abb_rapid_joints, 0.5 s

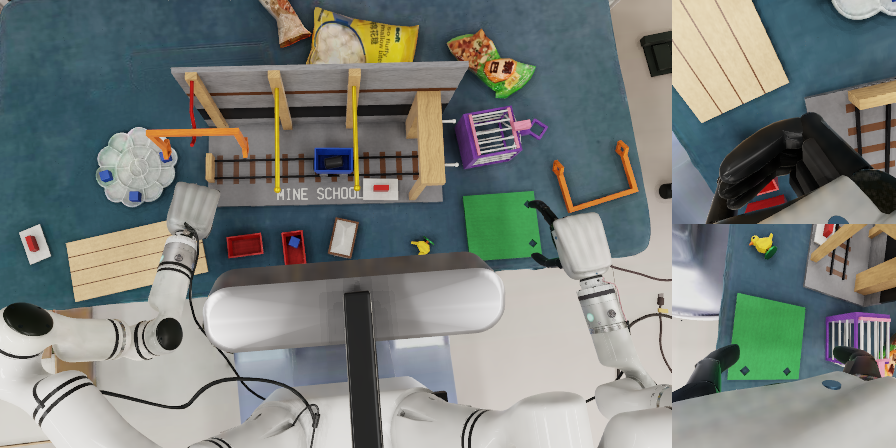R joints 0 -63 2 -96 -95 83 -10, 292 -375 149, 34 39 -86, 91 8 40, 89, tips -2 79 137, -11 158 146, -18 70 92, -34 75 80, -51 77 69. L joints -49 -78 0 -107 35 66 56, 393 236 68, -2 -9 -100, 95 -30 1, 26, tips -2 98 118, 17 123 146, 20 69 88, 37 74 78, 53 78 69. Camera 193 3 1127, 15 -1 -99, -10 -100 0
T_ROB_R: MoveAbsJ [0.1,-63.2,1.5,-95.6,-95.2,82.8,-10.2], vmax, fine, tool0;
T_ROB_R: g_MoveTo 89.0;
T_ROB_R: Set_thumb [-1.7,78.9,137.3];
T_ROB_R: Set_index [-10.6,157.5,146.0];
T_ROB_R: Set_middle [-17.9,69.6,92.3];
T_ROB_R: Set_ring [-34.3,74.5,80.4];
T_ROB_R: Set_little [-50.5,76.9,69.1];
T_ROB_L: MoveAbsJ [-49.1,-78.3,0.2,-106.8,34.6,66.3,55.6], vmax, fine, tool0;
T_ROB_L: g_MoveTo 25.9;
T_ROB_L: Set_thumb [-1.6,97.7,117.8];
T_ROB_L: Set_index [16.6,122.6,145.6];
T_ROB_L: Set_middle [20.5,68.8,87.6];
T_ROB_L: Set_ring [37.1,73.8,77.8];
T_ROB_L: Set_little [53.2,77.6,69.3];

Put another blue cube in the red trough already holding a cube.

T_ROB_R: g_MoveTo 93.9;
T_ROB_R: Set_thumb [-1.7,79.7,136.9];
T_ROB_R: Set_index [-10.7,156.7,146.2];
T_ROB_L: MoveAbsJ [-45.2,-72.7,0.8,-88.6,37.3,52.6,43.1], vmax, fine, tool0;
T_ROB_L: g_MoveTo 32.5;
T_ROB_L: Set_thumb [-1.7,98.0,117.3];
T_ROB_L: Set_index [16.6,122.0,145.4];
